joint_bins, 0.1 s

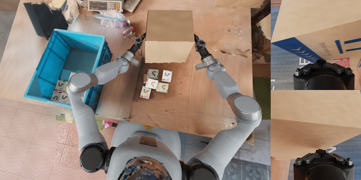R joints -162 -53 83 52 9 15 42, 818 -226 230, 87 49 7, -8 0 100, 0. L joints 161 58 -86 -66 -14 5 -41, 802 106 222, 89 -44 7, 8 -1 -100, 0. Camera 149 17 1059, 26 11 -96, 16 -98 -7

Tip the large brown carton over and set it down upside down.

131 128 125 129 134 129 116 0 127 128 127 129 123 124 137 0
